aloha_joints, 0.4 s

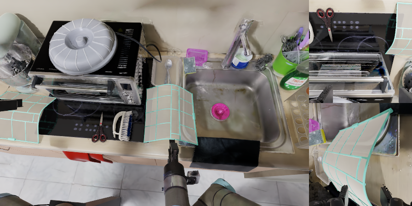R joints 135 -73 147 -212 -121 -58, 333 -60 271, 81 8 -59, -59 5 -80, 47. L joints 73 -127 112 -104 -81 -14, 373 452 573, 48 2 -88, 0 100 2, 87. Camera 185 -32 1038, 41 7 -91, 8 -100 -4
[1.273, -2.210, 1.961, -1.809, -1.421, -0.245, 1.00, 2.351, -1.274, 2.565, -3.696, -2.117, -1.012, 0.53]

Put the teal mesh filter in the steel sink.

[1.273, -2.210, 1.961, -1.809, -1.421, -0.245, 1.00, 2.269, -1.182, 2.496, -3.717, -2.060, -1.064, 0.53]
